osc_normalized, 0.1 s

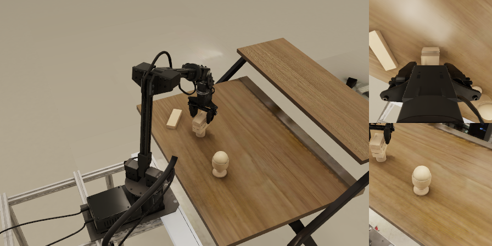R 262 178 73, 0 1 -100, 52 -86 -1, 45. Camera -220 -685 869, 34 69 -64, 90 -44 0

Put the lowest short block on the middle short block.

[-0.018, 0.018, 0.032, -0.008, 0.008, 0.019, -0.99]
